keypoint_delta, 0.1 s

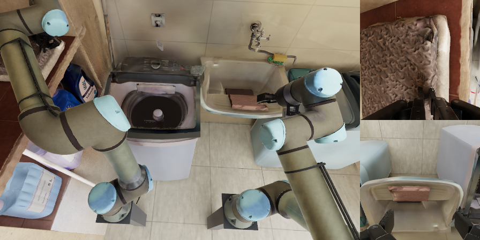R 388 644 490, 1 89 46, -100 -1 5, 88. L -579 574 707, -48 88 3, 87 48 -6, 10. Camera 1059, 2 85 52, 100 -2 0

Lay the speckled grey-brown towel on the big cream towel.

R500500500505500500496500500 L501500501512506499487493501
